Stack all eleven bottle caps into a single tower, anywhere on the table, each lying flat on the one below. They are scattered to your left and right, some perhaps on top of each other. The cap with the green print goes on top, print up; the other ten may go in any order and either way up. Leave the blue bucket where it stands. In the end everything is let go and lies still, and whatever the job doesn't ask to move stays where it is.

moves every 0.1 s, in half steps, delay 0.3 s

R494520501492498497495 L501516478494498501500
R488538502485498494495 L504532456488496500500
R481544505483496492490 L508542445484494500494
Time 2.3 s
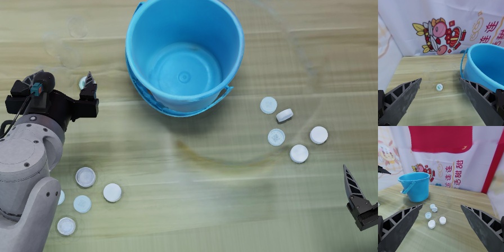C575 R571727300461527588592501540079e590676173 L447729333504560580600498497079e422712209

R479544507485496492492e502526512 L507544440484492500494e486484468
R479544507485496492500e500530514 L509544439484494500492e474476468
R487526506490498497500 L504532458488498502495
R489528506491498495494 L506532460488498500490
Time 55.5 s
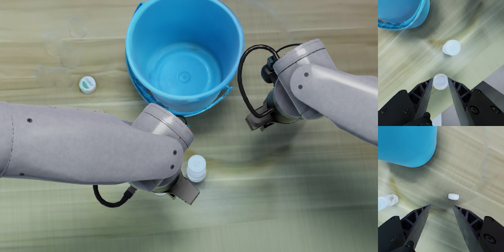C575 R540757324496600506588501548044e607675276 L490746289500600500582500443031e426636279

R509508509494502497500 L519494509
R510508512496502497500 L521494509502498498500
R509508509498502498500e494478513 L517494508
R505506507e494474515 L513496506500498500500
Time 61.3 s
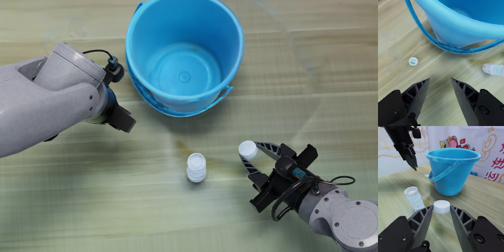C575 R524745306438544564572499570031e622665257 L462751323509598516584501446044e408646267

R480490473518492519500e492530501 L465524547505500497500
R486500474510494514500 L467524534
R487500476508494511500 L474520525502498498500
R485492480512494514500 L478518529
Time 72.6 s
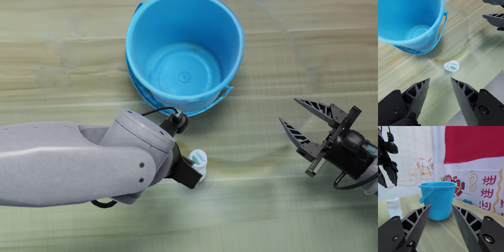C575 R542736322421500561561501579042e622672251 L491732298514597522584500446044e410643268

L478498499
L482498499
L484498500
L486498500
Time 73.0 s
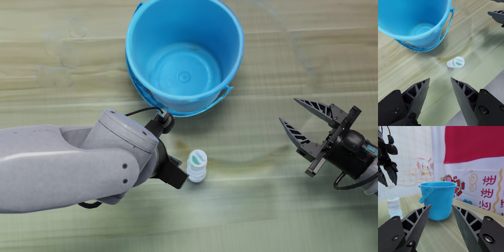C575 R542736322421500561561501579042e622672251 L486732297514597522584500446044e405643264

L486498500
L486498500
L490498499
L494498499
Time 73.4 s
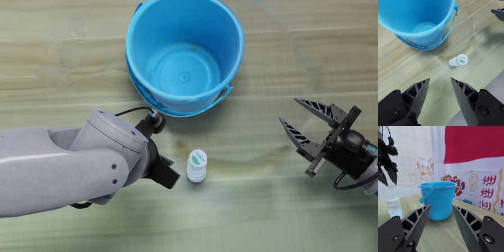C575 R542736322421500561561501579042e622672251 L483731297514597522584500446044e403643261

hold
hold
hold
hold
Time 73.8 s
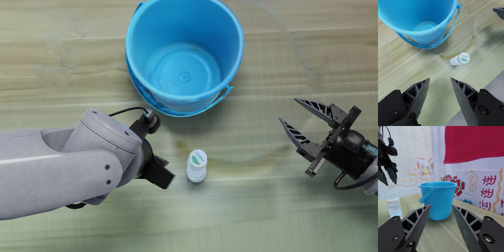C575 R542736322421500561561501579042e622672251 L481731297514597522585500447044e402643260

hold
hold
hold
hold
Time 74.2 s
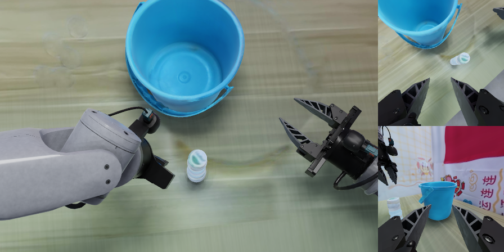C575 R542736322421500561561501579042e622672251 L481731297514597522584500446044e402643260

hold
hold
hold
hold
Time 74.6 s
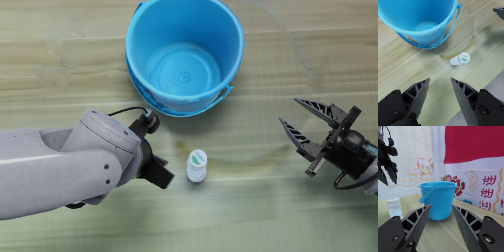C575 R542736322421500561561501579042e622672251 L481731297514597522584500446044e402643260

hold
hold
hold
hold
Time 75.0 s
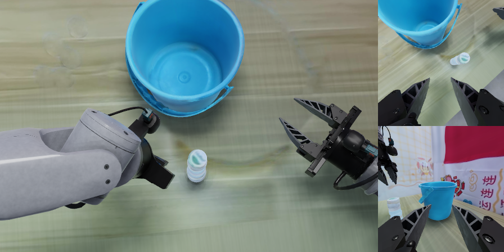C575 R542736322421500561561501579042e622672251 L481731297514597522584500446044e402643260

done
